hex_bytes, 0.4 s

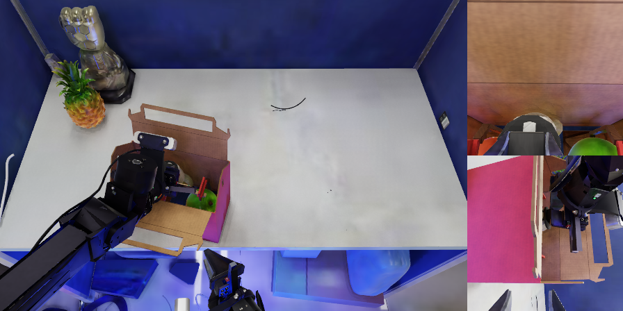R -39 626 168, -51 23 83, 6 -95 30, 25. L -141 652 368, 19 60 77, 97 0 -24, 24. Camera 846, 0 85 52, 100 0 0

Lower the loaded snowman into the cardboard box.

800800800800800800B4179B7FF8518017F97FFFFF
